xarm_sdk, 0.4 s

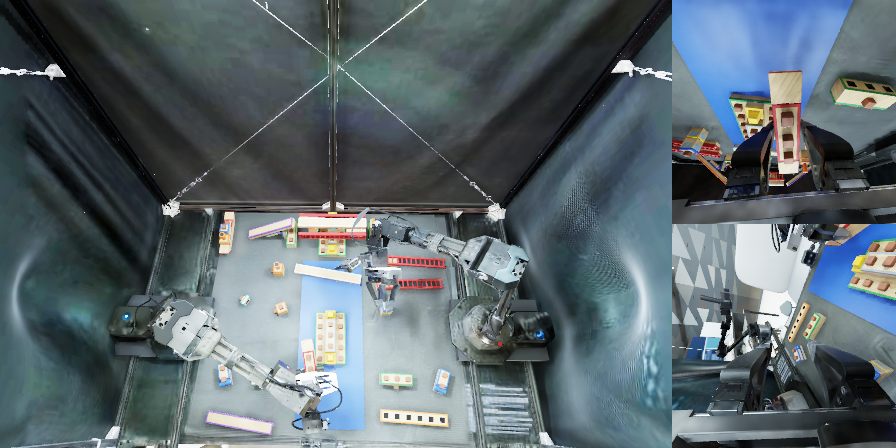R 17 -142 217, -92 -1 -38, 36 32 -88, 46. L -130 54 81, 36 0 -93, -17 98 -7, 31. Camera -248 -11 1233, 45 0 -89, 1 -100 1
right.set_servo_cartesian([16.5, -141.8, 217.4, -113.4, -17.1, 97.7])
right.set_gripper_position(580)
left.set_servo_cartesian([-130.2, 53.6, 81.2, -175.7, 20.9, -168.7])
left.set_gripper_position(396)

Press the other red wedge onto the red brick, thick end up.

right.set_servo_cartesian([16.5, -140.7, 215.6, -113.2, -16.7, 97.6])
left.set_servo_cartesian([-202.7, 76.7, 58.9, -180.0, 0.3, -180.1])
left.set_gripper_position(0)
